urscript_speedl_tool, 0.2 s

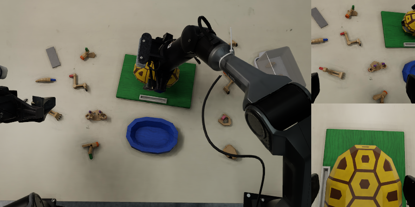R -25 787 370, -50 86 7, 15 1 99, 100. L -286 650 238, 34 79 51, 94 -24 -25, 100. Camera 865, -1 94 33, 100 1 0

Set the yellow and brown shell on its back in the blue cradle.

speedl(in_tool([0.000, 0.001, -0.002, -0.01, 0.00, 0.00]), a=5) # right
rq_move(61) # right
speedl(in_tool([0.000, 0.000, 0.000, 0.00, 0.00, 0.00]), a=5) # left
rq_move(0) # left
